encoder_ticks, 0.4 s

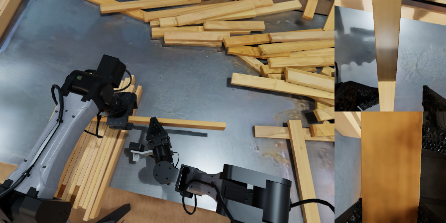R joints 64 118 45 68 60 -92, 323 10 126, 100 6 -4, 3 13 99, 46. L joints -27 118 110 -77 16 -102, 348 79 148, -5 -29 -96, 96 -27 4, 66. Camera 141 6 750, 32 -7 -94, -18 -98 1
2775,3393,2562,2820,2732,997,46,1736,3386,3296,1177,2230,884,66

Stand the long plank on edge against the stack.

2774,3388,2563,2820,2725,1001,1,1731,3385,3293,1162,2240,881,66
